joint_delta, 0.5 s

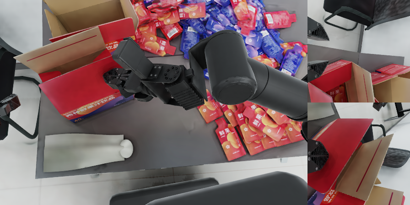R joints -48 -26 54 -120 -78 61 -30, 428 129 230, 43 66 -61, 84 -55 -1, 0. L joints -33 112 -45 -136 125 23 35, 386 390 246, 57 4 -82, 8 -100 1, 42. Camera 150 49 833, 30 -4 -95, -13 -99 0

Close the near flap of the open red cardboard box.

R421585576729619471651500 L499505497497498498498501
